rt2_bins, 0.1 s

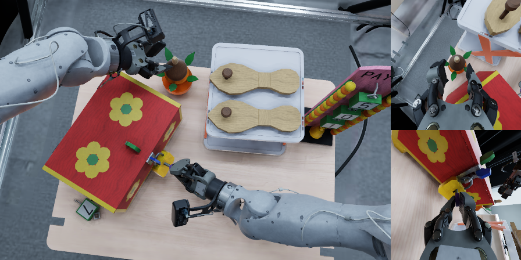R 329 67 97, 38 88 -28, 62 -1 79, 9. L 590 124 196, 39 -66 -64, -86 -50 0, 43. Camera 230 0 943, 24 3 -97, 12 -99 0

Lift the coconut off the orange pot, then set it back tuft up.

0 128 128 128 135 149 122 255 128 128 128 128 128 128 162
